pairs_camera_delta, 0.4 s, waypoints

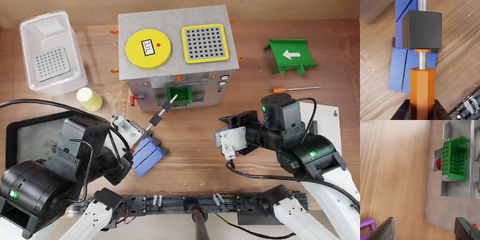R 127 21 592, -57 -13 81, -16 -95 -26, 44. L -130 79 519, 29 -5 96, 77 61 -20, 16. Camera 783, -1 -30 -96

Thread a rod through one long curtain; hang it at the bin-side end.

R: position x=+46 y=-17 z=+5 rotation rx=-5.6 ry=+3.8 rz=+15.0 grip=+1 | L: position x=-41 y=+0 z=-39 rotation rx=+4.0 ry=-0.9 rz=-14.2 grip=-16
